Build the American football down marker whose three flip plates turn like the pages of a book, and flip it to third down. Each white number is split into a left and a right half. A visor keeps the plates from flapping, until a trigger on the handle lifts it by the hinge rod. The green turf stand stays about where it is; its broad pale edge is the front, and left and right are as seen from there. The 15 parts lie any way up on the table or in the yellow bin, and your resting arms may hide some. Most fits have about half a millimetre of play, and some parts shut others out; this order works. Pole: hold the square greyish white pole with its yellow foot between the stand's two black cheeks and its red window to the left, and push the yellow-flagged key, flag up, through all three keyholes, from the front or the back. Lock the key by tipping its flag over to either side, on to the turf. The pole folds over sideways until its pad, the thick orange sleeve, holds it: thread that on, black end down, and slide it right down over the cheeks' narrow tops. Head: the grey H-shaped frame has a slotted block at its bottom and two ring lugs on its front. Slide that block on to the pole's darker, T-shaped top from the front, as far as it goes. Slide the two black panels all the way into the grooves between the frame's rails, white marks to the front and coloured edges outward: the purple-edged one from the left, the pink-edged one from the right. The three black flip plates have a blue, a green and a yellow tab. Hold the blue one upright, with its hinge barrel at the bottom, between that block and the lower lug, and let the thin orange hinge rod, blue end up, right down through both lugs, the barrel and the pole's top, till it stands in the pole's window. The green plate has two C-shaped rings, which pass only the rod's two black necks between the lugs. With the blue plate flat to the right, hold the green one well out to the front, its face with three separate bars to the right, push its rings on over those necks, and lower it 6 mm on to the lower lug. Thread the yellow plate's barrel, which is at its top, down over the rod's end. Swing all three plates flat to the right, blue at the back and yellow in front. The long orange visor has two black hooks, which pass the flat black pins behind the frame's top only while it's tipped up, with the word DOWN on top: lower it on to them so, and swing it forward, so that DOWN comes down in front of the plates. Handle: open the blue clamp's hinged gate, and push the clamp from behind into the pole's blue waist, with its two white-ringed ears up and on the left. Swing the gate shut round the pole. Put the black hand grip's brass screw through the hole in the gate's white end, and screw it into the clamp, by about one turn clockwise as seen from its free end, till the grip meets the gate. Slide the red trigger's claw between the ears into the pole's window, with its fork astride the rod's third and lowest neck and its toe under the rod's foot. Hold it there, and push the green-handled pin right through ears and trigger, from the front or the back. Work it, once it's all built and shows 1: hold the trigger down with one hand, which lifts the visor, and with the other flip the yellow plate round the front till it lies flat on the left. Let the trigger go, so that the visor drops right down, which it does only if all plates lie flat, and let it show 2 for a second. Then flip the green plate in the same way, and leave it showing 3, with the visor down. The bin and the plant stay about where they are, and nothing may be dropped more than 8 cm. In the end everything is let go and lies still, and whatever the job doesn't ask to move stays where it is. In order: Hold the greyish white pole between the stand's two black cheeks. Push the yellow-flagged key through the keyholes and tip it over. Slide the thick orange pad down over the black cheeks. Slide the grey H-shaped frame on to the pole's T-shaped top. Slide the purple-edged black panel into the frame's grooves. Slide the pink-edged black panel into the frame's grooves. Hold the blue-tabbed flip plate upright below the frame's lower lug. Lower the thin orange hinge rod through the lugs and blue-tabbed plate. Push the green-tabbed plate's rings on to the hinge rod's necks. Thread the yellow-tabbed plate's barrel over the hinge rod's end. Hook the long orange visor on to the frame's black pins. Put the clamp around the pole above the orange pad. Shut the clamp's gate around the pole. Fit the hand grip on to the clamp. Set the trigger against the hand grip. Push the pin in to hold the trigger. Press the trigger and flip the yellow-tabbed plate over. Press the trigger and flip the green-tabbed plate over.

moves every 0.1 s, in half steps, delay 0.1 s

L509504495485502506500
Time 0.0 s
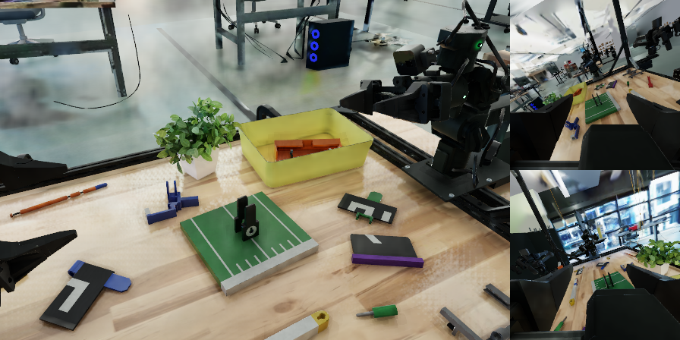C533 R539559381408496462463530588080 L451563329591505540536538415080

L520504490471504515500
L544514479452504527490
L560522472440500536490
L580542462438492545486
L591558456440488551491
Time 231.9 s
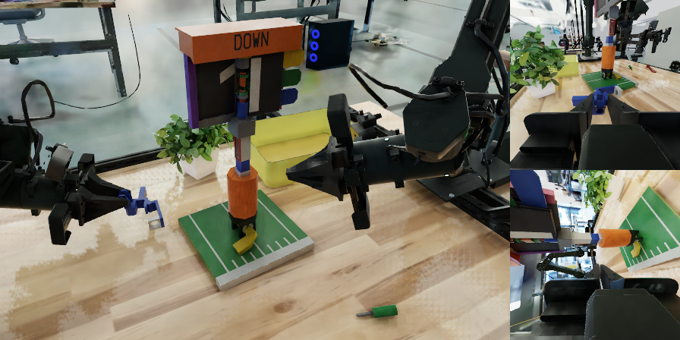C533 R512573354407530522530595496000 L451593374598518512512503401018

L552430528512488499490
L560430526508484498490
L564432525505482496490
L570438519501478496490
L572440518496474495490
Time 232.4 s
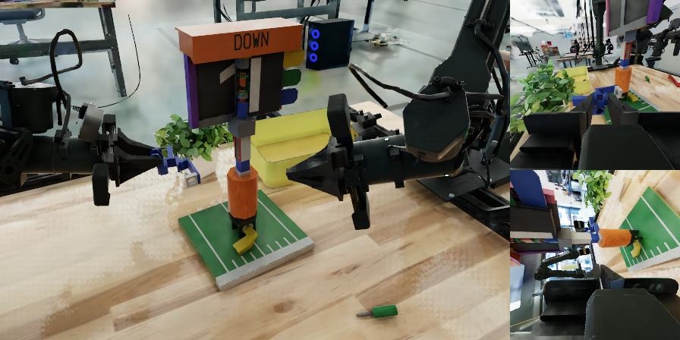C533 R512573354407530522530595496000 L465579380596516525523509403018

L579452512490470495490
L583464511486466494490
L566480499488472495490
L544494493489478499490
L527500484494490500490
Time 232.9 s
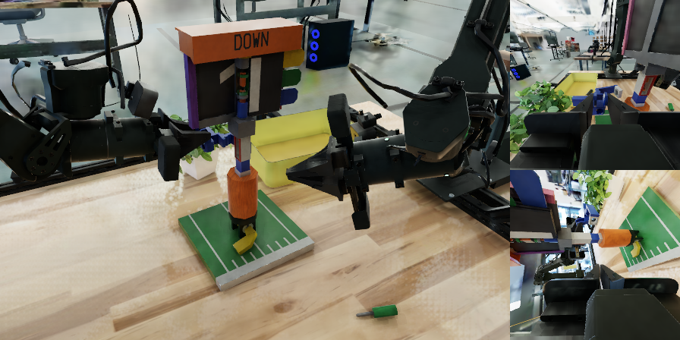C533 R512573354407530522530595496000 L484571382586518547548500412018

L518498482
L511498480
L511498480
L512498478
L513498480
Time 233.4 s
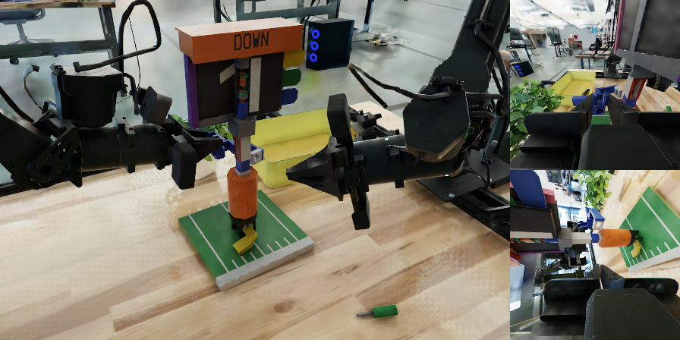C533 R512573354407530522530595496000 L488571376586519548549500413018

L512498478
L510500478
L510500478
L513498480
L507498488
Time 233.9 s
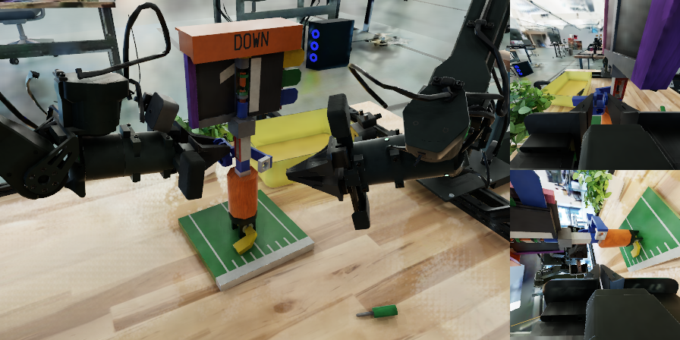C533 R512573354407530522530595496000 L491571371586519548549500413018

L503498495
hold
hold
hold
L498494501499500498490
L498488501
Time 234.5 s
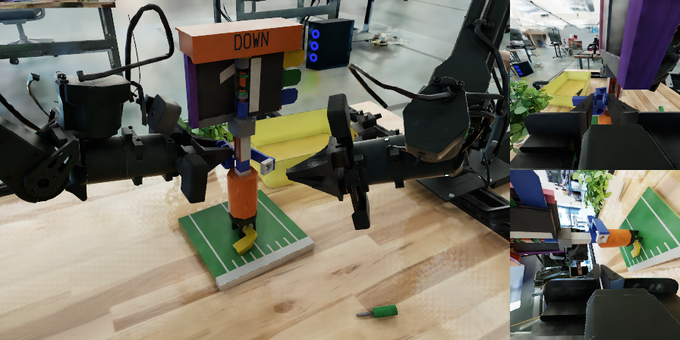C533 R512573354407530522530595496000 L491571371585519548549500413018

L498494501
hold
hold
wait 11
L503502495502502499490
L505500494
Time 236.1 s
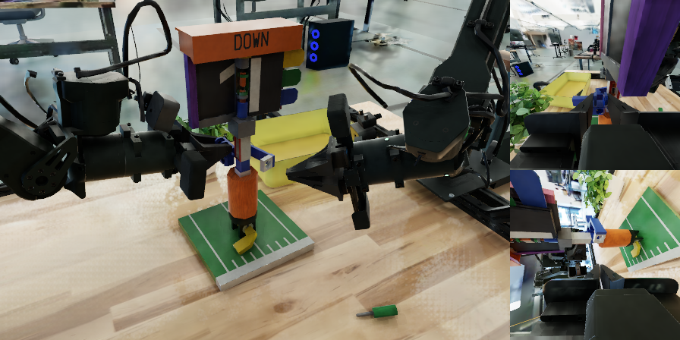C533 R512573354407530522530595496000 L491570371586518548549500413018

L504502493
L504502493
L504504493
L504500493
L500500500
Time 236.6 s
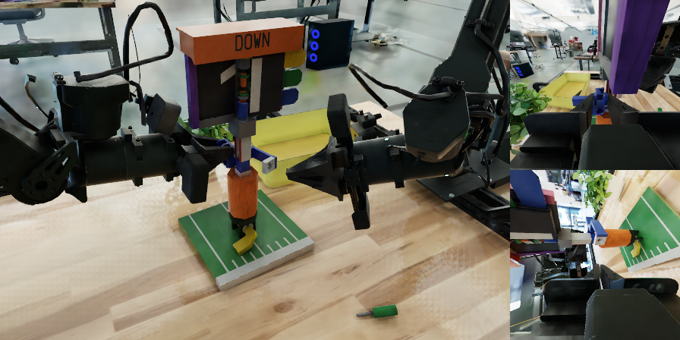C533 R512573354407530522530595496000 L492570369585517549550500413018

L500500500
hold
hold
hold
L499500504
L495502510
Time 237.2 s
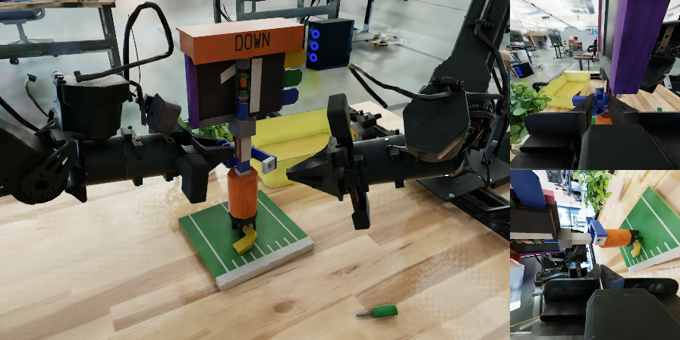C533 R512573354407530522530595496000 L492570369586517548549500413018

L495502510
L497502505
hold
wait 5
L501502498499498502490
L503500495
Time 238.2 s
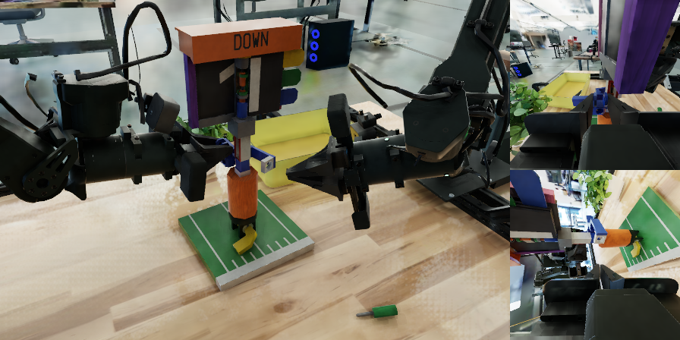C533 R512573354407530522530595496000 L491571370586518548549500413018

L505498494
L506498492
L505498490
L504498493
L500500500
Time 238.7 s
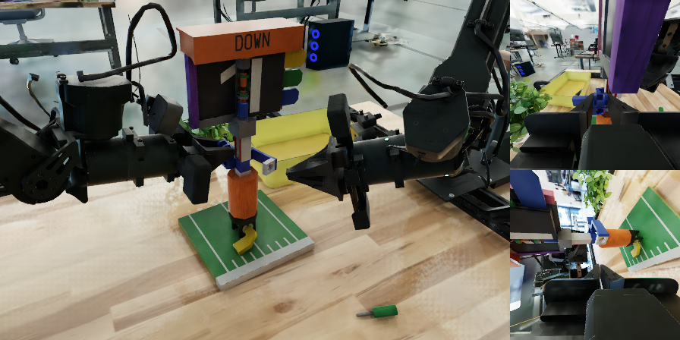C533 R512573354407530522530595496000 L492571369584519550551501414018

L500500500
hold
L503498497
L501498498
L499498504
L495494512
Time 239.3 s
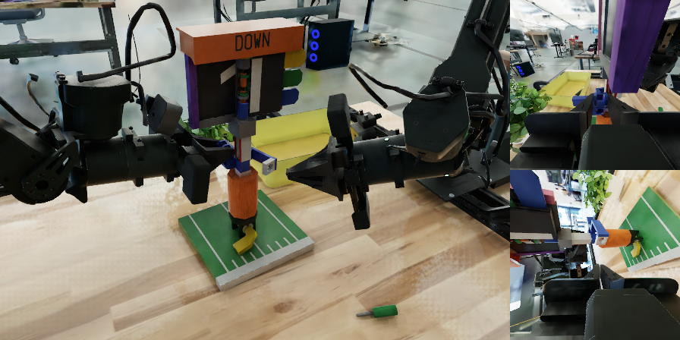C533 R512573354407530522530595496000 L492571369585519549550500413018

L495496510
L495498506
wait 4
L501500498
L503500495
L506500492
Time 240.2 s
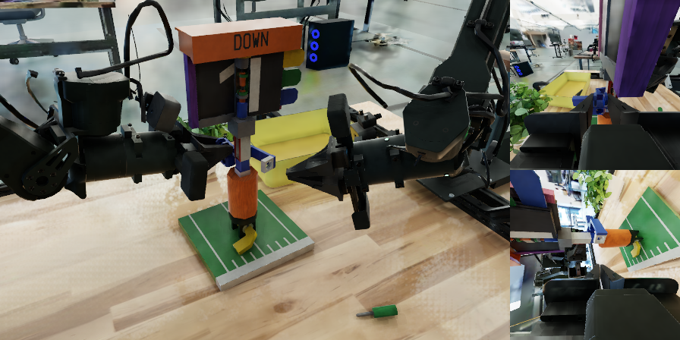C533 R512573354407530522530595496000 L492570370586519548549500413018

L504500493
L505500490
L504498493
L500500500
L500500500
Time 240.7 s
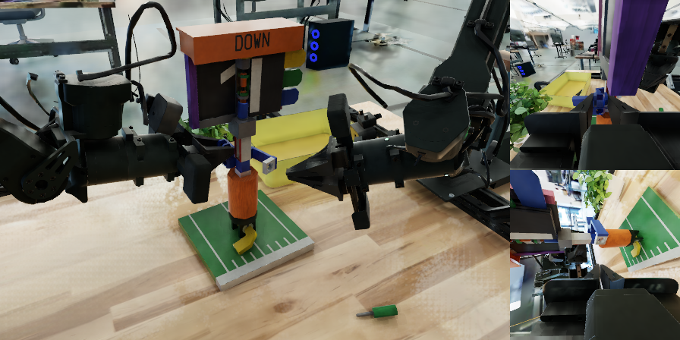C533 R512573354407530522530595496000 L492570369585519550551501414018

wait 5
L499500498
L501500498
hold
hold
hold
L498500501
L496502501
hold
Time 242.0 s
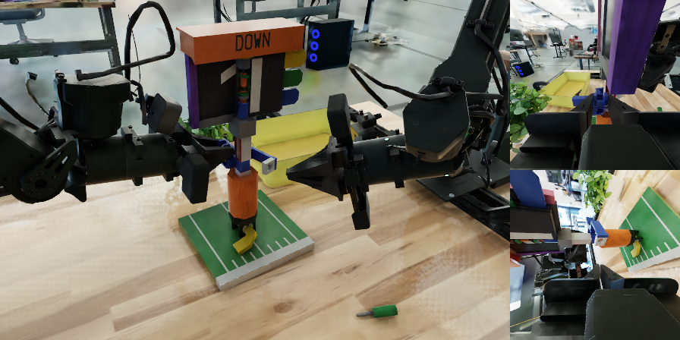C533 R512573354407530522530595496000 L492570369585518549549500413018

hold
hold
hold
L499500498
L500500494
L502500493
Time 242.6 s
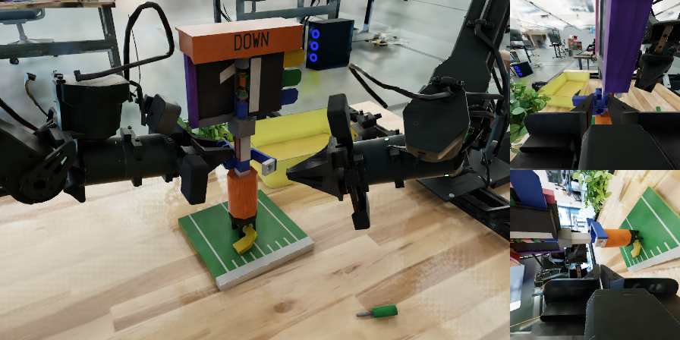C533 R512573354407530522530595496000 L492570368586519548549500413018

L505500490
L504500493
L504500493
L505500494
L504500493
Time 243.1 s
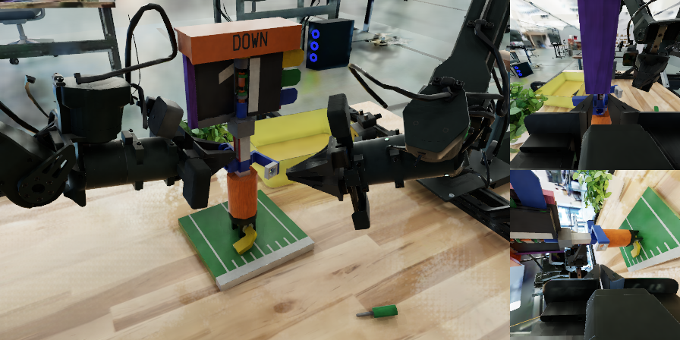C533 R512573354407530522530595496000 L493570366586519548549501413018

L505500490
L504502493
hold
hold
hold
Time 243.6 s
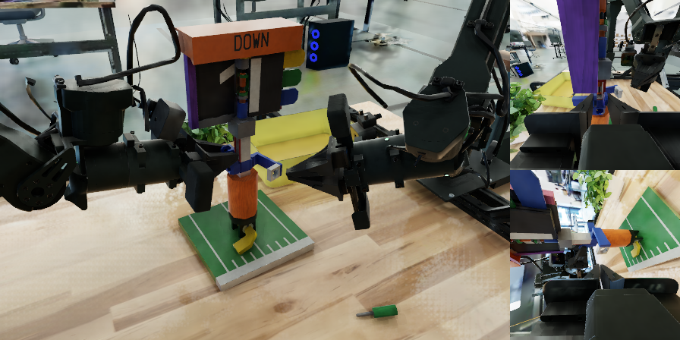C533 R512573354407530522530595496000 L494570365585518549549501413018

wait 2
R512498528496500501500
R524498553492500502500
R516512562495504497500
R505524559498506494500
R484520536
R469516513
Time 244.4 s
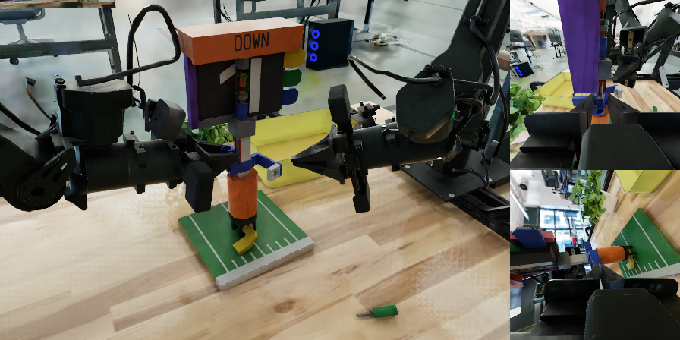C533 R514575367409533524531594491000 L494570365585518549549501413018

R469506486500502500500
R475500472500508500500
R473496464499514502500
R469496465499516502500
R463498473500516500500
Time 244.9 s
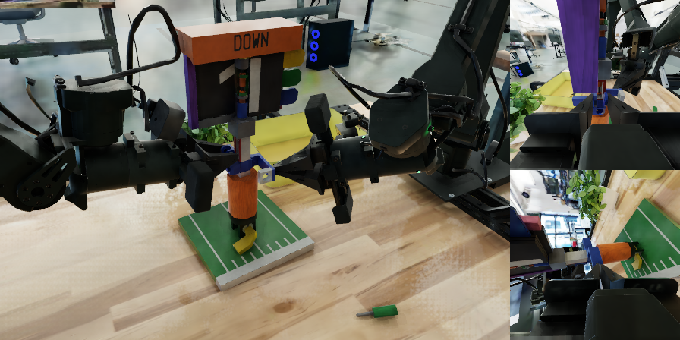C533 R506576361411532531530595489000 L494570365585518549550501413018

R457498481500516500500
R452498493500518500500
R452496500500520500500
R462500507500516500500
R471498508498512501500
